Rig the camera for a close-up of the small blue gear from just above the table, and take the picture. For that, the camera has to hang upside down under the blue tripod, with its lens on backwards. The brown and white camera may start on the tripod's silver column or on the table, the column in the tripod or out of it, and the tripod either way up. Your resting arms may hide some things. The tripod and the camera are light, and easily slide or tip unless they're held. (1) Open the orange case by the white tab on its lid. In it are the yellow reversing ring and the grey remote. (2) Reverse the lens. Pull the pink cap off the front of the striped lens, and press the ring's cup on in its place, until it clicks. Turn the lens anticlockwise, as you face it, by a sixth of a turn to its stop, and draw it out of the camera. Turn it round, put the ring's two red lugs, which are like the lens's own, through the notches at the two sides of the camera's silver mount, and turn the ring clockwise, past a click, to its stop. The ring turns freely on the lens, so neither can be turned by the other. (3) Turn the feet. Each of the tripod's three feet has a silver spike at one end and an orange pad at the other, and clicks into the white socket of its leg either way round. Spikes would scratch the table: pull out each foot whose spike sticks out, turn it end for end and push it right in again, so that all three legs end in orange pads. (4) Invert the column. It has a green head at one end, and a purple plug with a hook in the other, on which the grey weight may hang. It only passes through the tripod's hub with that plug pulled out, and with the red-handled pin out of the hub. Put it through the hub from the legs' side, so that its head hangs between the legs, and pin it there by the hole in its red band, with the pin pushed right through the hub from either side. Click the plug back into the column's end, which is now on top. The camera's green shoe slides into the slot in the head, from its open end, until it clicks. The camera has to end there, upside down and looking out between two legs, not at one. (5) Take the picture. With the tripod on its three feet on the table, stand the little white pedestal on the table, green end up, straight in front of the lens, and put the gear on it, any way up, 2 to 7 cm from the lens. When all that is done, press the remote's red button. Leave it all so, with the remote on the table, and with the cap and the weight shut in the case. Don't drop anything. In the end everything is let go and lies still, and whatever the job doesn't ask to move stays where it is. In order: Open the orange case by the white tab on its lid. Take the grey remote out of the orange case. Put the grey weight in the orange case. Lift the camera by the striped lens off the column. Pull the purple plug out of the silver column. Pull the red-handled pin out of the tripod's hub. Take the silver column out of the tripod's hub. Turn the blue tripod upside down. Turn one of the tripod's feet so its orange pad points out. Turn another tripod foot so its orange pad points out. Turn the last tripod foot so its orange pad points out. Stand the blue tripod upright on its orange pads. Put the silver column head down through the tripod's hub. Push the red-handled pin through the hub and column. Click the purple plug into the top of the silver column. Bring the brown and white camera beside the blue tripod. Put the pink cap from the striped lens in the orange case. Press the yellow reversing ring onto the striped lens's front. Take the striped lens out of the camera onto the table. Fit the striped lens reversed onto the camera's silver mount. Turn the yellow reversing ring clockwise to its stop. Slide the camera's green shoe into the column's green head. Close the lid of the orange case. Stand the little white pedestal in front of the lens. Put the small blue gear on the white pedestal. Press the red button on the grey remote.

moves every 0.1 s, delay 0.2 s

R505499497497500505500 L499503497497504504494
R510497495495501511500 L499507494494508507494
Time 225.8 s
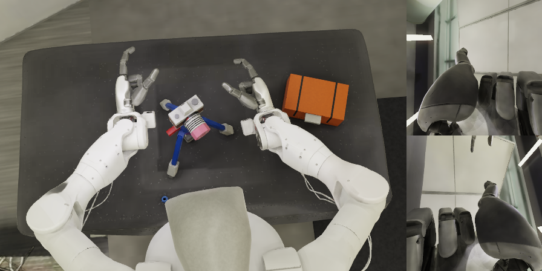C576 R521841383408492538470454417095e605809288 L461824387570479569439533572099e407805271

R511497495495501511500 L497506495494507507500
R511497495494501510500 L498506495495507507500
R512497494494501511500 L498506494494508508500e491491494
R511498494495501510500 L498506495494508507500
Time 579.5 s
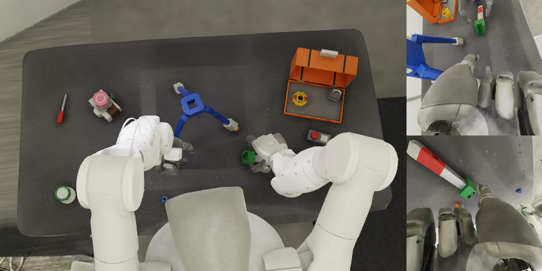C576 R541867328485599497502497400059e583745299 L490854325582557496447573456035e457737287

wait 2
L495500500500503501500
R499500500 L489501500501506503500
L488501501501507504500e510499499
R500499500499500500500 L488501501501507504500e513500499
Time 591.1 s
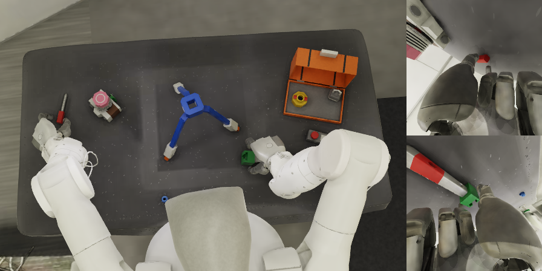C576 R541874327485599496501496400059e581752303 L382879360507585552401498516035e421774290

R499504500 L500503501
R500504499 L501503501
R500504499 L501503502
R500504500 L500504502
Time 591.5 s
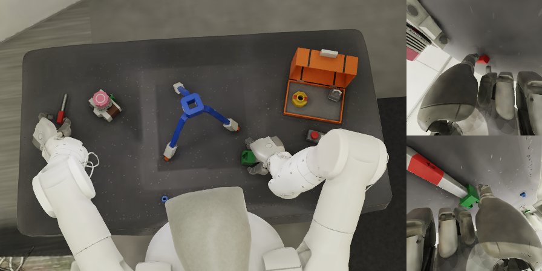C576 R540876327485599496501496400059e580753304 L382880360506585552401498516035e422775290

R499504500 L500504501
R499504500 L500503501
R500503500 L501502501
R500501499500500500463 L501502501500500500463
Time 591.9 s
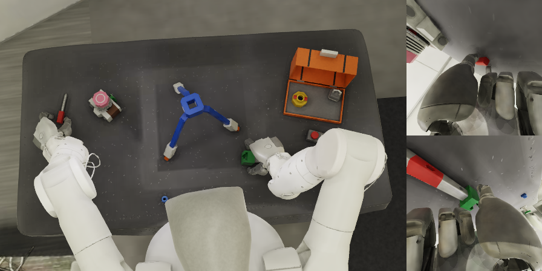C576 R540877327485599496501496400059e580754304 L382881361506585552401498516035e422777290

R500501499500500500463 L500501500500500500463
R500501500500500500485 L500500500500500500488
R500500500500500500489 L500500500500500500488
R500500500500500500489 L500500500500500500488
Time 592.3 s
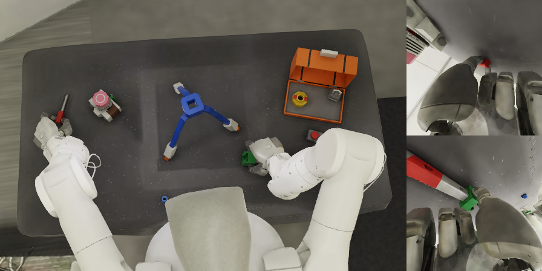C576 R540878327485599496501496400036e580754304 L382881362507585552401498516014e422777290

R500500500500500500489
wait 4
R500495500 L501494499
R500489500 L501488499
R499487500499501501490 L501485501500501499490
R499487500 L501485501
R499487500 L501486500
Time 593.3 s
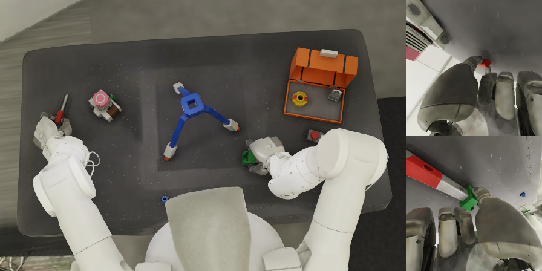C576 R540874327485599496500496400036e581752303 L383878361508585551401499517014e422773290

R499491501499501501490 L504487500499501499490
R499495501497502501490 L507488499498503498490
R498497501496503501490 L508488499499503497490
R497496502497503502490 L508488499499503497490
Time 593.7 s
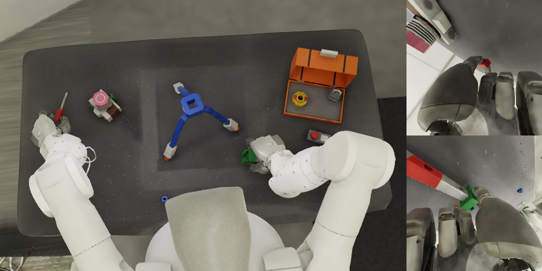C576 R540871327483598493499493400036e583749301 L384872361510586550402501519014e422767290

R497496502497503502490 L508488499498503498490
R498496501497503502490 L508488499498503498490
R498496501497502502490 L508488499499503497490
R499498501 L505492500
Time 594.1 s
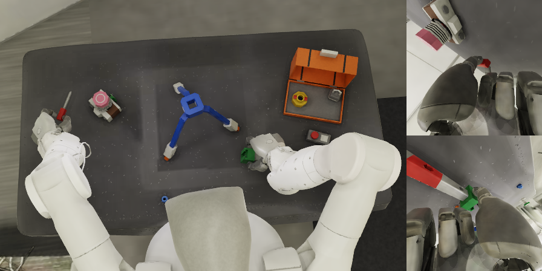C576 R539869328480597489494488401036e586748300 L388868360516587547403505523014e422761288

R498498501498502501490 L505493500499502498490
R497498501496503502490e499497499 L508491498498503498490
R497497502496503502490e499497499 L509489499498503498490
R498497502497502501490 L509489499498503497490
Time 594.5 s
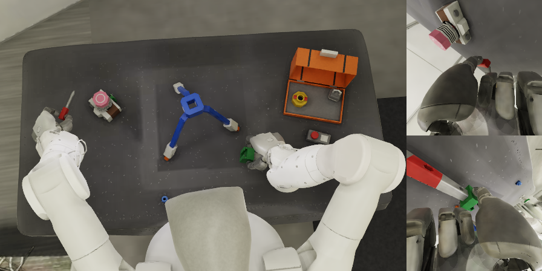C576 R538868328478596486492483402037e588748299 L391864360520587545404509526014e422757287

R498497501497502502490 L509489498499504497490
R498497501496503502490 L509489498499504497490
R497497502496503502490 L509489499498503497490
R497498502497502502490 L508491499498502498490
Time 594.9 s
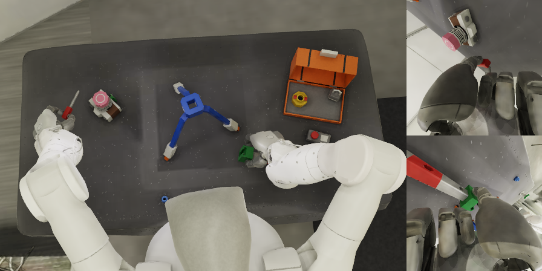C576 R537867328475595481488478403037e589747298 L395860359527587542406514531014e423752286

R498498501497502502490 L509492499499503499490
R498498501497503502490 L510491498499504498490
R498497501497503502490 L511490498499504498490e498490493
R498497501496503502490 L511491498499504498490
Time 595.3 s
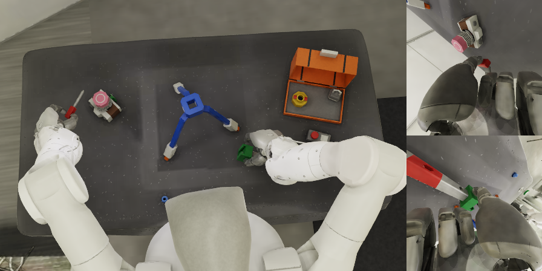C576 R536866329472593478485473405037e591747298 L399856358531587539408518534014e424748284

R497497502496503502490 L510491498499504498490
R497498501497503502490 L510491498498504498490
R497498501497502502490 L511491498498504498490
R498498501497502501490 L508493498499503498490
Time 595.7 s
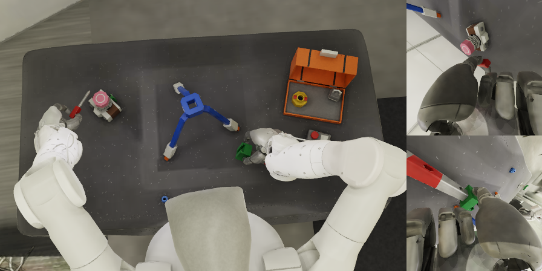C576 R535865329468591474482467407036e592748297 L403852357536587535411521540014e424744282

R498498501497502501490 L509494498499503499490
R498498501497503501490 L511494498499504499490
R498497501496503502490 L512493498499504499490
R498498501496503502490 L512493497499504499490
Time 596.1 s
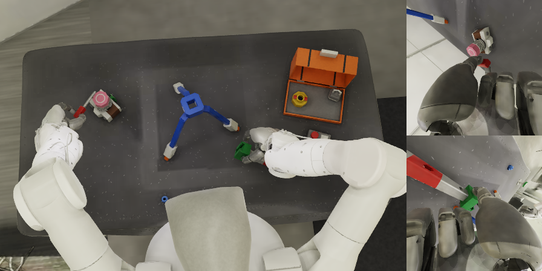C576 R534864330465589471479463410036e593748297 L407849356539586532413524543014e425741281

R497498502497503502490 L513493497499504499490
R498498501496502502490 L513493497499504498490
R498497501496502502490 L512493498499504498490
R498498501497502502490 L510494498500504499490
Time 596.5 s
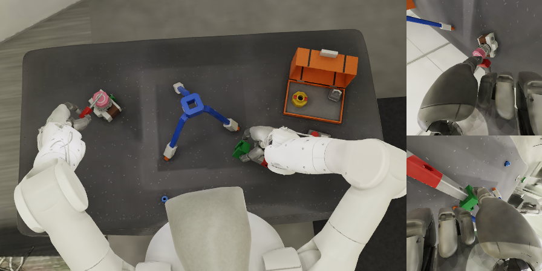C576 R534863330462586467477457413037e594749296 L413847355543586528416526548014e427738280

R498498501497503501490 L510494498500504499490
R498498501497503501490 L512494497499504499490
R498498501497503502490 L513494497499504499490
R497498501496503502490 L513493498499504499490
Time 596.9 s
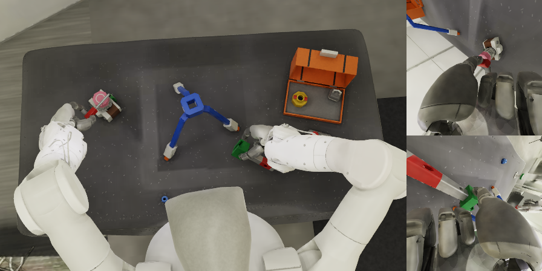C576 R533862331459584465475452416037e595749296 L417844354546585525420528552014e428736278

R497498501496503502490 L512493498499505499490
R498498501496503502490 L512494497499505499490e499495495
R498498501496502502490 L513494497499504499490e498495494
R498498501497502501490 L510494497499503499490
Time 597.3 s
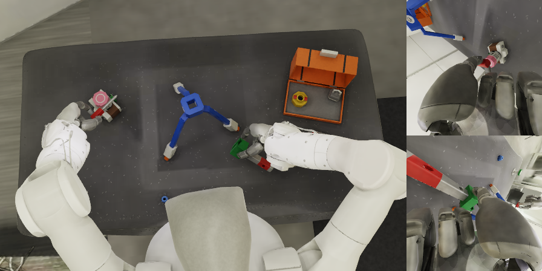C576 R532861331454581462472447420037e596750296 L423842353549585520424530557014e429733277

R498498501497503501490 L510494497499503499490
R498498501497503502490 L512494497499504499490
R498498501496502502490 L513494498499505499490
R498497501496502502490 L513494498499505499490
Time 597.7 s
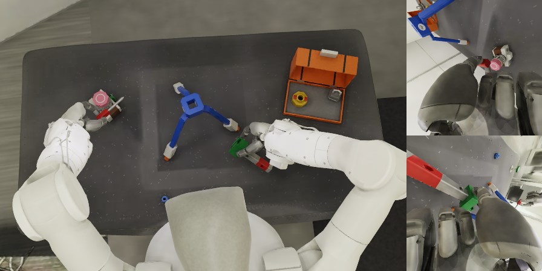C576 R531860332451578460471443424037e597750296 L427839351551584516427533560014e429731275

R498497501496503502490 L512494497499504499490
R498498501496503502490 L512494497499504499490
R497498501497503502490 L513494497499504498490
R498498501497503501490 L511495498499504499490
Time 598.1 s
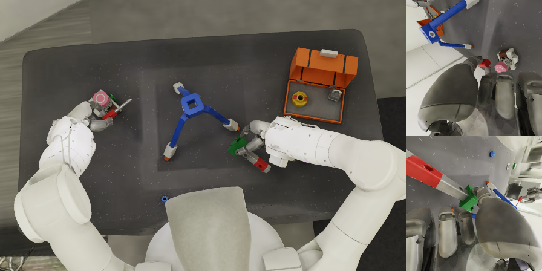C576 R530859332447574458470437428037e597751296 L432837350553584512431535564014e431729274

R498498501497502501490 L511496498499504499490
R498498501496503502490 L513496498499504498490
R498498501496503502490 L513496497499505498490
R497498501496503502490 L513496497499505499490
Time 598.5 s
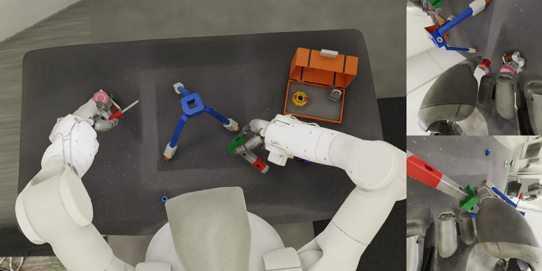C576 R529858333444570456468433433037e598752296 L437835349556583507436537567014e432728274

R497498501496503502490 L514496498499505499490
R498498501496503502490 L514496498499505498490
R498497501496503502490e495497501 L513496498499504498490
R498497501496503502490e494497502 L513497498499505498490
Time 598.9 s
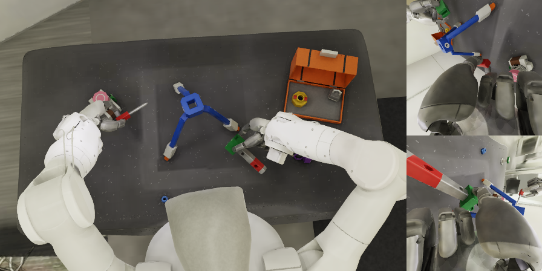C576 R528857333440566455467428438037e598752296 L443834348558581502442540571014e433727273

R497497501496503502490 L514499498499505498490
R497498501495503502490 L514500498498505498490
R497498501495503502490 L514500498498505498490
R497497501496503502490 L514500499499505498490
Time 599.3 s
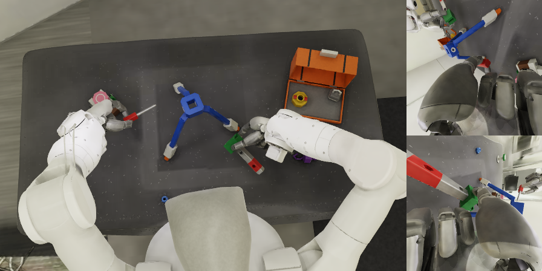C576 R527856334436561454467423445037e597752296 L449833347561579496448543574014e434727274

R497497501496504502490 L514500499499506498490
R498498501497503501490 L510500499499504498490
R498498501497502502490e494497502 L510500499499504498490e496503501
R498498501496503502490e493497502 L513500498498505498490
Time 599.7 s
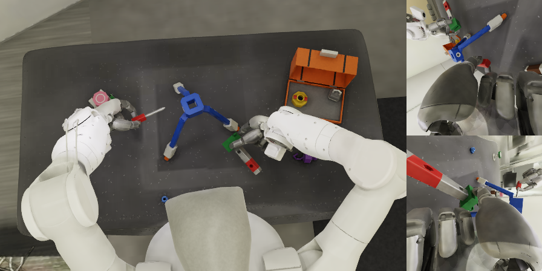C576 R526855334432557454466420451037e597753297 L454833347562578491455546577014e434728275

R497497502496503502490 L513501498498505498490
R497497501495503502490 L514501499498505498490
R497497501495503502490 L514501499498505497490
R498497501496503502490 L514501498499505497490
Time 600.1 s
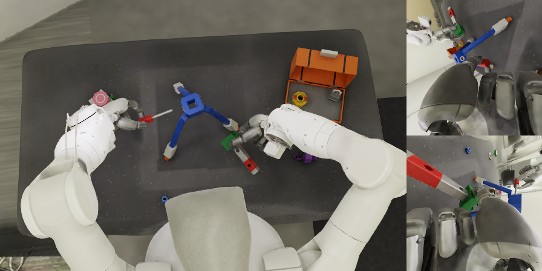C576 R525854335428552453467416458037e596753297 L460833346564575484462549578014e434729276

R498498501497503502490 L510500498499504498490
R495496502492506504490e493498503 L504500499
R493493503488509506490e492499504
R492491504487510506490
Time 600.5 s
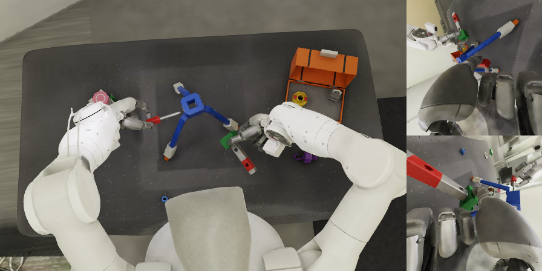C576 R523852335423544454468411468037e596754298 L464833346565573480467551579014e435730277

R492492504486510506490
R492493504486510507490
R492494504486511507490e493502504
R493497504487511506490e491501505
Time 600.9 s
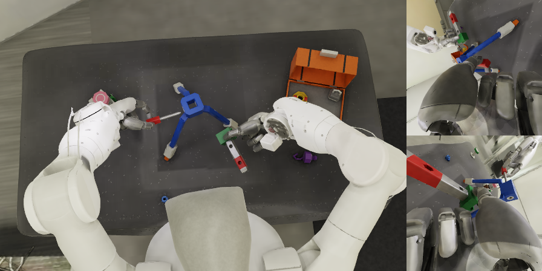C576 R520848337413527460474404491037e594755299 L464833346565573480467551579014e435730277

R492500503488511506490
R493504502487512506490
R494506502488513506490
R494508502488513506490e495508505
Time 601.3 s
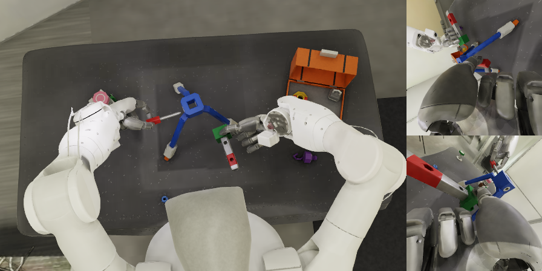C576 R517848339405512472484402514037e593758301 L464833346565573479468551579014e435730277

R494508502488512507490e493508505
R494507502488512507490
R494508501487512506490
R494508502487512506490
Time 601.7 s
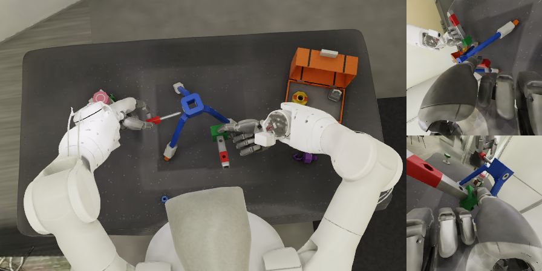C576 R514851340400499490498406533036e592762302 L464833346565573479468551579014e435730277

R494508502488513506490
R495508502488513506490
R494507502488512506490
R494507501488512506490e500512501
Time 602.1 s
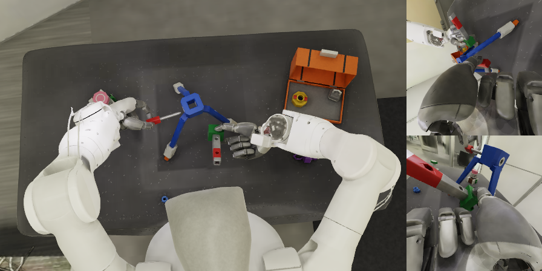C576 R511854341401490510514414549036e594768303 L464833346565573479468551579014e435730277

R494508501488513507490
R494508502487513507490
R494508502487512506490
R494507501488512506490
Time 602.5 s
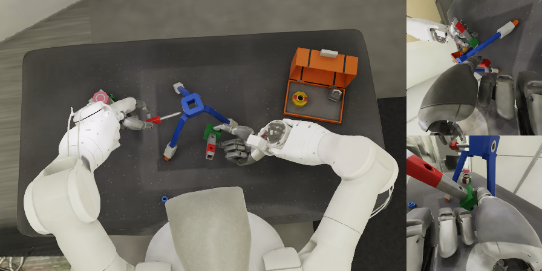C576 R509857342406484532533426559036e595774303 L464833346565573479468551579014e435730277

R494507501488513506490
R494508501488513506490
R494508502488512507490
R494508502487512507490e507520495
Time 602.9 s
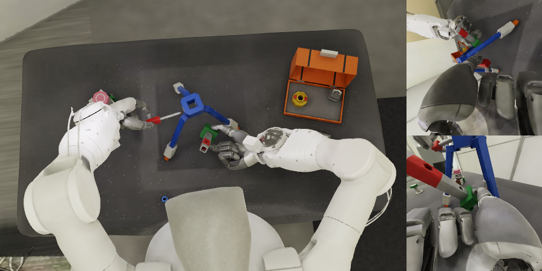C576 R506860343416484552550441563036e596780302 L464833346565573479468551579014e435730277

R494508501487513506490e508520494
R495508501488513506490
R494507501488512506490
R494507502488512507490
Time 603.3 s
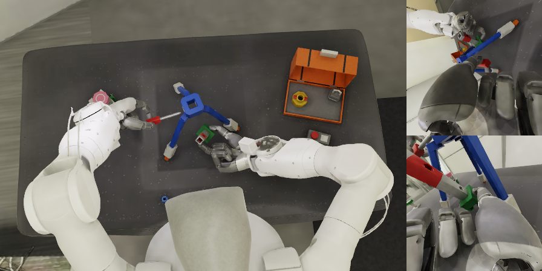C576 R504863344429487569567459561036e598787301 L464833346565573479468551579014e435730277

R494508501488513507490
R494508501488513506490e503520494
R493508501487512506490e503521492
R494509501487512506490
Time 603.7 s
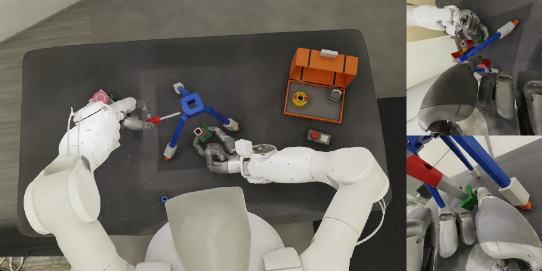C576 R501866345445495583582476553036e597794299 L464833346565573479468551579014e435730277

R494508501488512507490
R493506504490511506490
R492505506492510505490e499522491
R494502504495506503490e503521489
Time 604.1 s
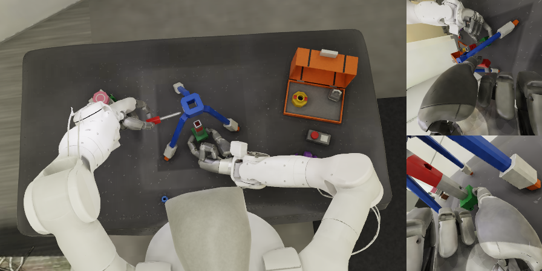C576 R499870347460506592591493540036e597801297 L464833346565573479468551579014e435730277

R498502504499502500490
R498499508
R497498508502500500490
R497498507e500509495
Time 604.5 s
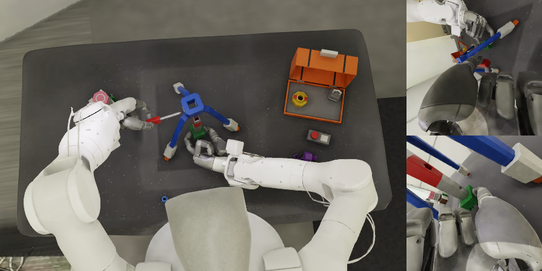C576 R497870349465509593594496535036e597806295 L464833346565573479468551579014e435730277

R497498506502500500490e500511494
R499501505
R497499505501500500490
R497499505502499500490
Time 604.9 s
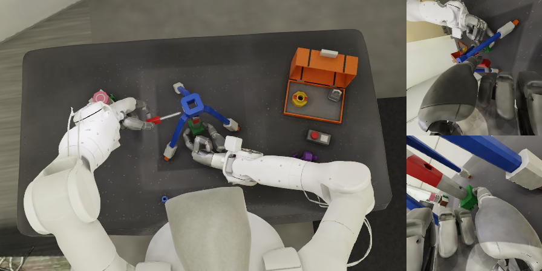C576 R496870352466506594594495535036e596808294 L464833346565573479468551579014e435730277

R498499504
R498499503e500507496
R498498503e500508495
R499500503501500500490
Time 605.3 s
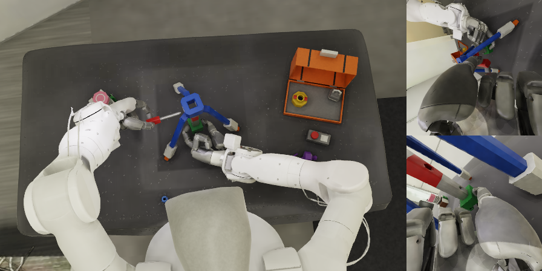C576 R495869354465504593593494536036e595809294 L464833346565573479468551579014e435730277

R499500503
R498499503
R498499503501500500490
R498499503
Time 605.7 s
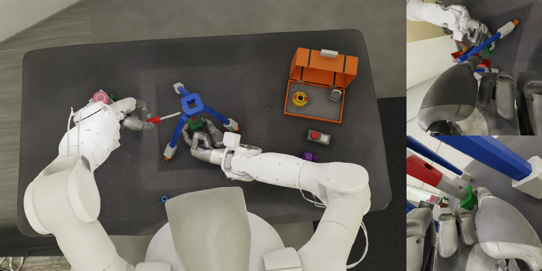C576 R495869355465504594593493535036e595811293 L464833346565573479468551579014e435730277

R498499503
R498498503501500500490
R498498503
R498499503e499505497
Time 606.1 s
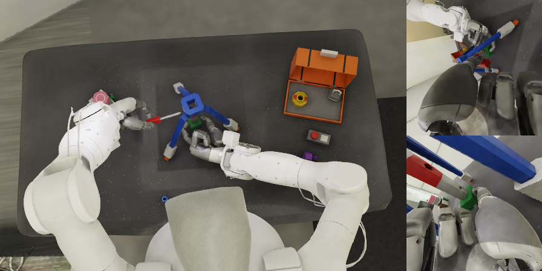C576 R495869357465503594593493535036e594811293 L464833346565573479468551579014e435730277

R499499502e500505497
hold
hold
hold
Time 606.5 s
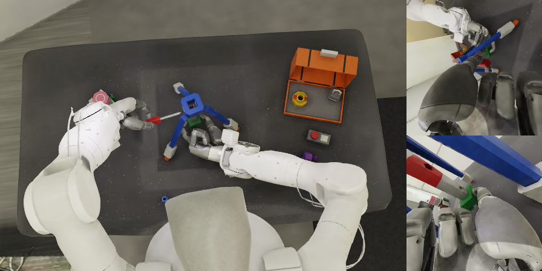C576 R494869357465502594593493535036e594812293 L464833346565573479468551579014e435730277

hold
R499495498501499501490
R499490497500498502490
R500489498
R500489500
R500489500
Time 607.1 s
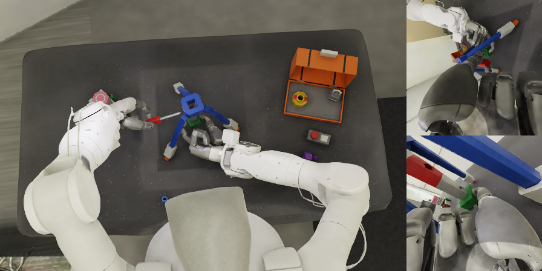C576 R494865357463502593593494537036e596811293 L464833346565573479468551579014e435730277

R500487500
R500486500
R500485500
R500489500
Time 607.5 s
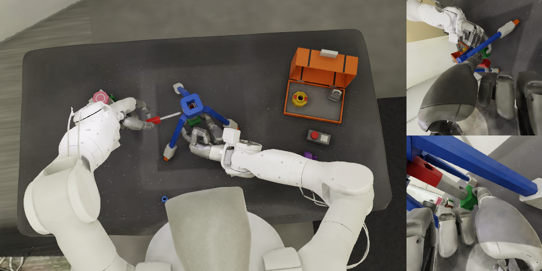C576 R494860356463502593593494537036e598809293 L464833346565573479468551579014e435730277

R500489501e505501496
R500487500e505501496
R500489499
R500494500
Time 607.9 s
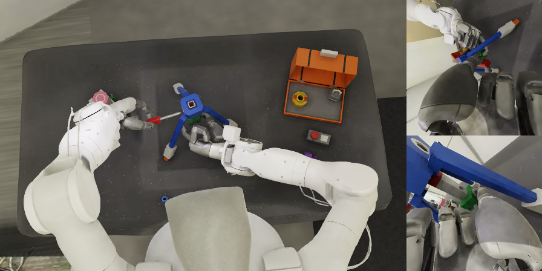C576 R494855356463502593593494537036e599808292 L464833346565573479468551579014e435730277

R500498501
hold
hold
hold
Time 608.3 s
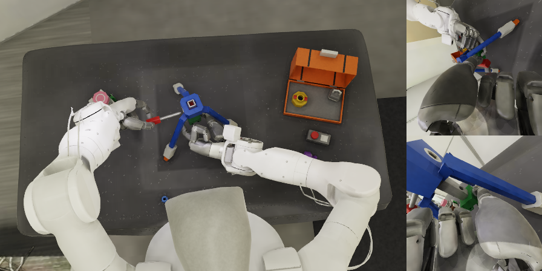C576 R494854357463502593593494537036e600807292 L464833346565573479468551579014e435730277

hold
R500500500 L505499501500494502490
R500501500 L510498502501489504490
L511498504501494503490
L510500505
L510501505
L510500504
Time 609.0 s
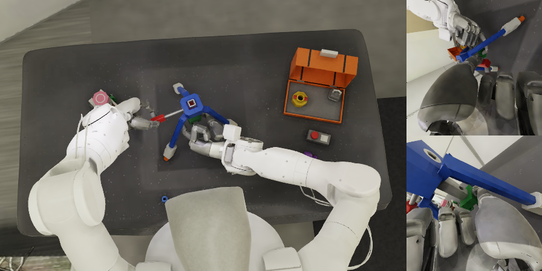C576 R494854357463502593593494537036e600807292 L468833347564575486459550577014e438728277

L510500504
L509500504
L506500503
L506500503
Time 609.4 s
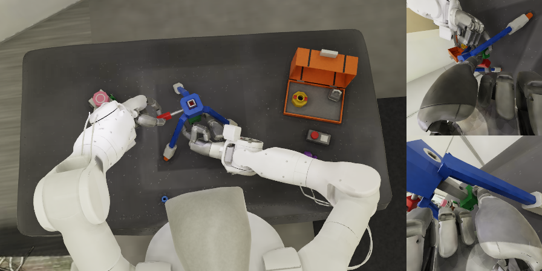C576 R494854357463502593593494537036e600807292 L472833349564575486459550577014e440729278

L506501503
Re501505497 L506501503e496503501
Re501505496 L505500502e495502501
L504500502
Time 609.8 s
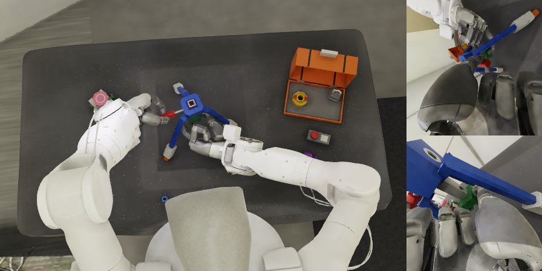C576 R494854357463502593593494537036e600808292 L475833350564575486459550577014e441729279

L504500502
L504500502
L504500502
L503500502
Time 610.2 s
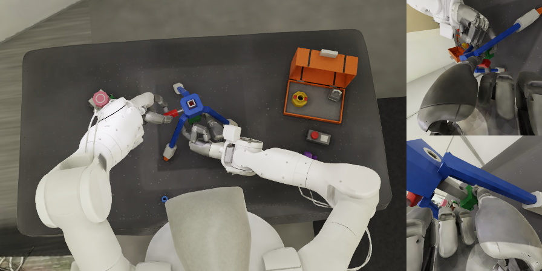C576 R494854357463502593593494537036e600809291 L477833351564575486459550577014e440730279

L503500502
L502501501
L502501501e494502500
L503500502e494502500
